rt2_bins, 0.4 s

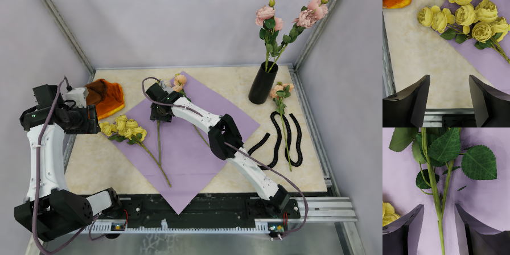R 404 163 27, 42 33 -85, 4 -94 -35, 41. L 264 380 198, 56 0 -83, 0 -100 1, 56. Camera -112 -20 851, 49 3 -87, 0 -100 -3

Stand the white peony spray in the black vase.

0 129 128 127 128 127 128 143 128 128 128 128 128 128 98
